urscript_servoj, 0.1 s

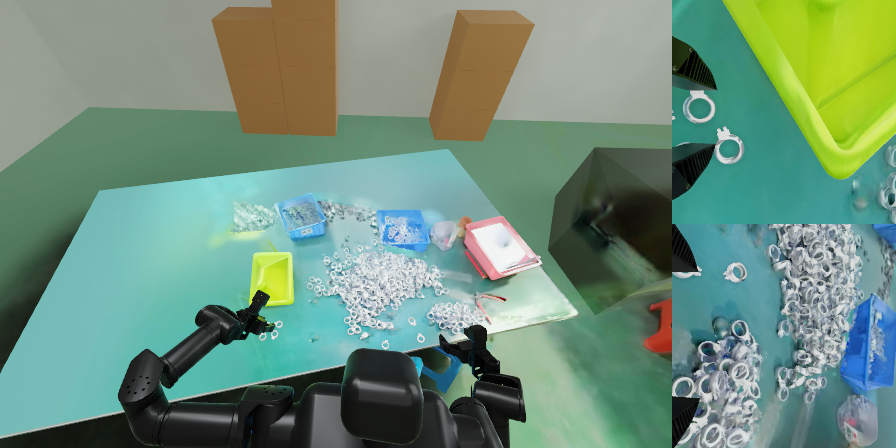R joints 25 -16 -29 -152 -7 71 39, 365 -336 106, 76 22 -61, 27 -96 0, 94. L joints -35 95 -51 -120 85 45 3, 378 397 41, 38 -17 -91, -43 -90 -1, 46. Camera -60 77 1196, 66 4 -75, 6 -100 0
servoj([0.4434, -0.2810, -0.5126, -2.6567, -0.1146, 1.2368, 0.6801]) # right
rq_move(0) # right
servoj([-0.6022, 1.6653, -0.8971, -2.0887, 1.4748, 0.7837, 0.0509]) # left
rq_move(131) # left

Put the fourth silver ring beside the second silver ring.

servoj([-0.6211, 1.6146, -0.8722, -2.1546, 1.5231, 0.8446, 0.1295]) # left
rq_move(129) # left
